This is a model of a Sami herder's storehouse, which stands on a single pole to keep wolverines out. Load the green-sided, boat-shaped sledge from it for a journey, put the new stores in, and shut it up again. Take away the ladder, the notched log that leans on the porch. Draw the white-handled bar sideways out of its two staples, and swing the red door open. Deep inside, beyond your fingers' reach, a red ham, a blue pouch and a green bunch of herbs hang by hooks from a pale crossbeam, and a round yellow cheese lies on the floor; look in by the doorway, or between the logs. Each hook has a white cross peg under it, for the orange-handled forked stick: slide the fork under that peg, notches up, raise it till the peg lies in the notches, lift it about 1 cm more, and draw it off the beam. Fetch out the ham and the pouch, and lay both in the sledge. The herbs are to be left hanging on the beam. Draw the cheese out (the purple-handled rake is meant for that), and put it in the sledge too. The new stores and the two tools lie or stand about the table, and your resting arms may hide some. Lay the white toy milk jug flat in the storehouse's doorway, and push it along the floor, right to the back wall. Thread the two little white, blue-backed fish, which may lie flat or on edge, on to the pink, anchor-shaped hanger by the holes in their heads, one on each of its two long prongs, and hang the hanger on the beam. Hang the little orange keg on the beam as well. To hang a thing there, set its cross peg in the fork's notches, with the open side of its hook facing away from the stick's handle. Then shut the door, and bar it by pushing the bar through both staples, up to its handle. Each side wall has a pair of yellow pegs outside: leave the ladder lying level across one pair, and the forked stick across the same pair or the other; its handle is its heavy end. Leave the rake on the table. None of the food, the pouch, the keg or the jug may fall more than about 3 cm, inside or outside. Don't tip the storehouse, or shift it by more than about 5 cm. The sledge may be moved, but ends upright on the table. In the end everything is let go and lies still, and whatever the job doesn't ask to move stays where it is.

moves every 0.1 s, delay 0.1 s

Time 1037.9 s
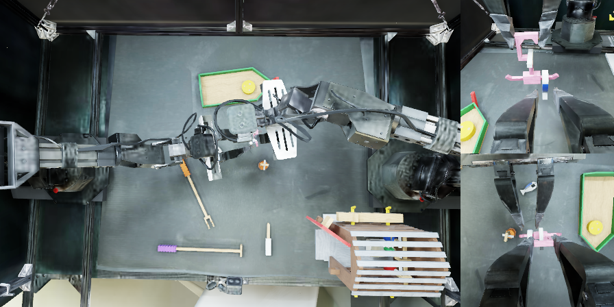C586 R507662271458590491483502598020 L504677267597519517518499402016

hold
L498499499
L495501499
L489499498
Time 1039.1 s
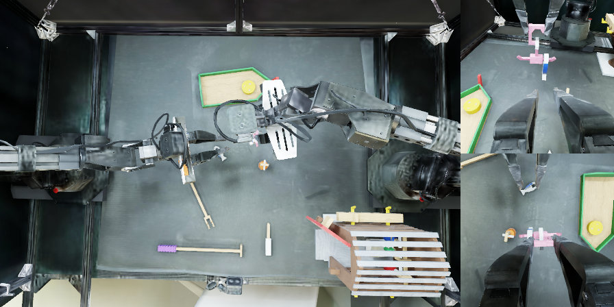C586 R507662271458590491482501598020 L489673265596520518520491402016

R500501501500490499490 L493506495480497507500
R499500502499488500490 L495507498480495508500
R500502502499488499490 L497505499480495508500
R499502502499488499490 L498505500480495508500
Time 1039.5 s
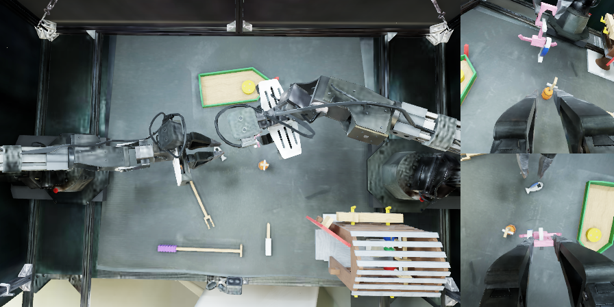C586 R507661270460590485468501595020 L486676261593534514526466410016

R499502501499488499490 L498505500481494508500
R499502501499489499490 L499506500483493508500
R499502501499490499490 L500507499483493509500
R499502501499491499490 L500509499482492509500
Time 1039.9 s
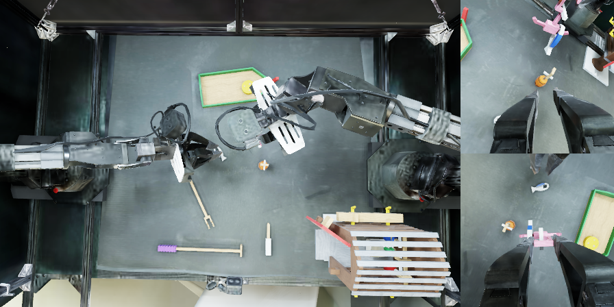C586 R507661270463590479454502589020 L484678260588546512538448423016

R499502501499491499490 L499509500483492510500
R499502501500492499490 L499509501483491510500
R499502501500492499490 L499511500483491511500
R499502501499493500490 L500512500484490511500
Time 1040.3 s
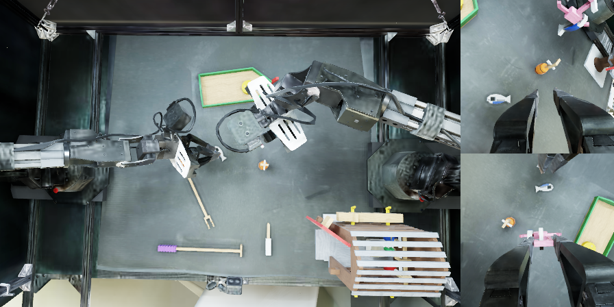C586 R507661270466591475444502583020 L482681259581558509551438440016

R500502501499494500490 L499516500485489512500
R500503502499495499490 L499517501487489513500
R499502501499496499490 L499517501489491514500
R499502501499497499490 L499518500488490514500
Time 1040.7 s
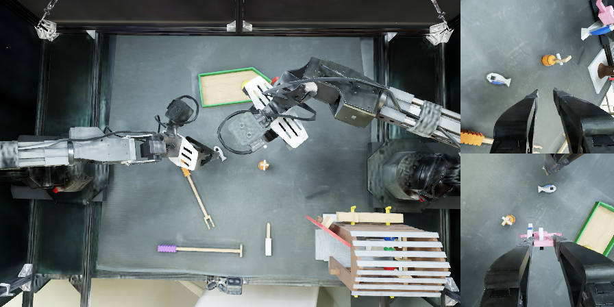C586 R507661271467590473438502579020 L481684258571570507567436462016

R499501501499497500490 L499518500487489514500
R499501501 L498518502488487514500
R500502501 L499517502488487514500
R500502501 L499517502489487514500
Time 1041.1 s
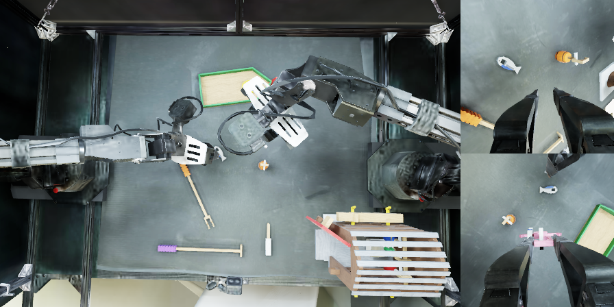C586 R506661270468590471436502577020 L480689257559581505580443482016

R500502502 L499517502490486514500
R500502502 L499516502491485515500
R500502502 L499516503491486515500
R500502501 L500516502492486515500
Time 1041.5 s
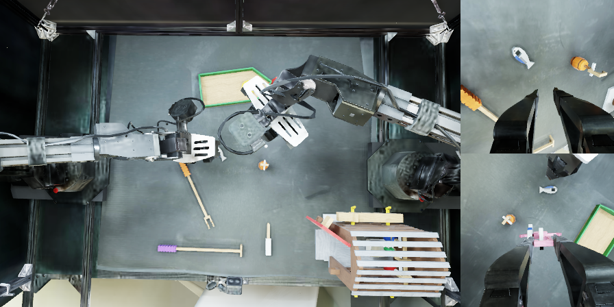C586 R506661271468590471436502577020 L479693257544590503590456504016

R500502501 L500515503492485514500
L501515503494484515500
L501514503494484515500
L502513504495484515500
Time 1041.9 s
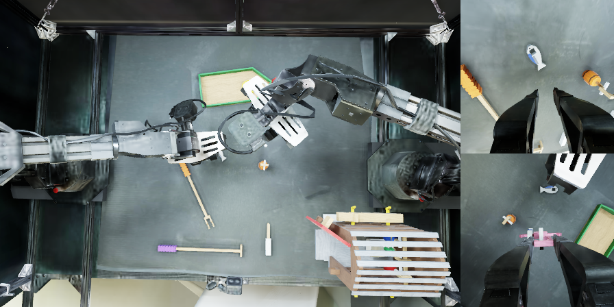C586 R506661271468590471436502577020 L480697257529596501592472526016

L503514503495484515500
L503513504496484514500
L504511504498485512500
L503508504499488510500
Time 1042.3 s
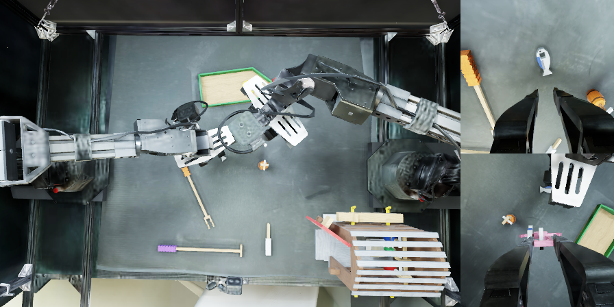C586 R506662271468590471436502577020 L481700257513599500588488545016

L504508504499490509500
L505508503499490509500
L505509503499489509500
L503506504500492507500
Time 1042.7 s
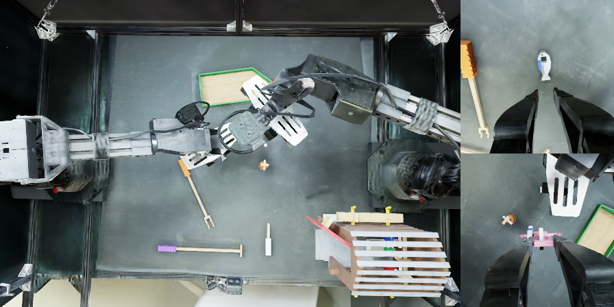C586 R506662271468590471436502577020 L483702258503600500582497557016

L502504503500496505500
L500503502500498503500
L500502501
hold
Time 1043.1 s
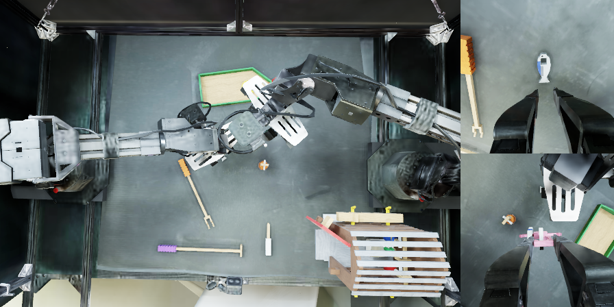C586 R506662271468590471436502577020 L484703258500600499579501561016

L500502501
L500502501
L500501502
hold
L500502502
L499502501
L499502501
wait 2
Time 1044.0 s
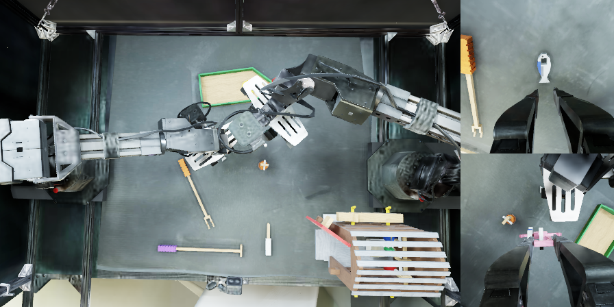C586 R506662271468590471436502577020 L484703258499600499579501561016

hold
hold
hold
hold
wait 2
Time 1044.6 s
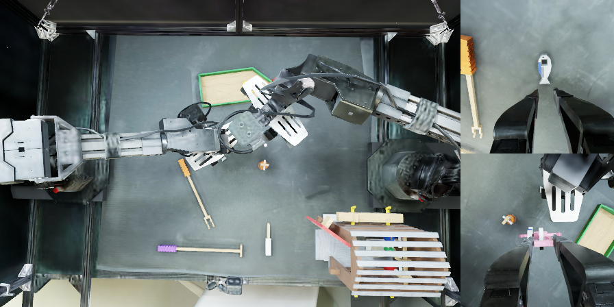C586 R506662271468590471436502577020 L484704259498600499579502561016

L500500501500500500526
L500500501500500500526
L500500500500500500515
hold
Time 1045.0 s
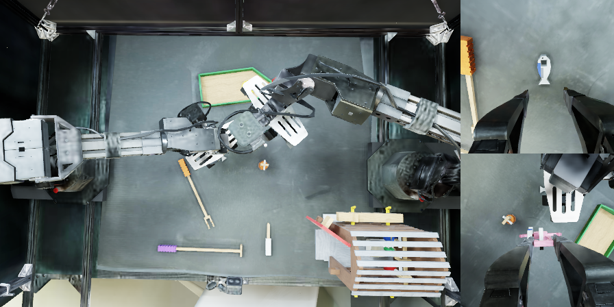C586 R506662271468590471436502577020 L484704259498600499579502562040

hold
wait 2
L501504500
L501508500
L502515499
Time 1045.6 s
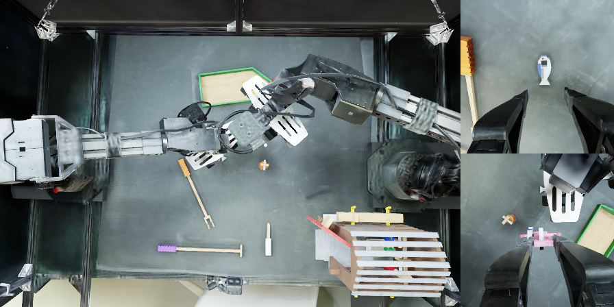C586 R506662271468590471436502577020 L484704259498600499579502562042

L501519499
L499519499
L497518498
L497515498
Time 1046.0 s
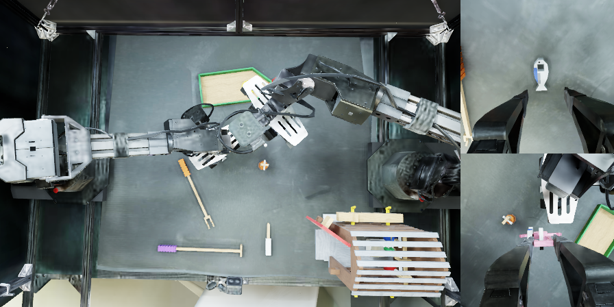C586 R506662271468590471436502577020 L485709259499600500579501562042

L496513499
L496511498
L496510498
L496510499
